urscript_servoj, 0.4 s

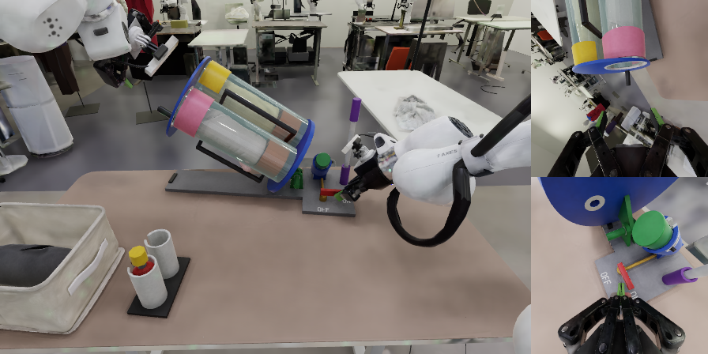R joints 109 -38 -103 -140 -21 172 -42, 566 -241 45, 34 55 -76, 85 -53 0, 0. L joints -8 -19 -10 -122 23 143 83, 590 247 396, 70 5 -71, -66 45 -61, 86. Camera -94 -39 568, 82 1 -57, 0 -100 -2
servoj([1.9019, -0.6709, -1.8038, -2.4487, -0.3668, 2.9971, -0.7319]) # right
rq_move(255) # right
servoj([-0.1346, -0.3385, -0.1703, -2.1265, 0.4049, 2.5013, 1.4486]) # left
rq_move(2) # left

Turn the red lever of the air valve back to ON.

servoj([1.9131, -0.6808, -1.8173, -2.4284, -0.3694, 2.9883, -0.7389]) # right
rq_move(1) # left
